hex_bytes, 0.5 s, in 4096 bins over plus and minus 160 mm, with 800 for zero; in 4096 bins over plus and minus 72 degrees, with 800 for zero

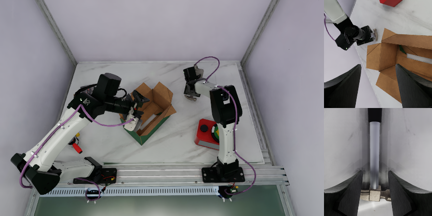R 194 941 675, 21 78 59, 95 -3 -30, 45. L -68 652 397, 83 54 10, -41 74 -53, 59. Camera 960, 0 86 51, 100 0 0

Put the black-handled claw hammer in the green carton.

7FF807800800800800762800800800800800800482
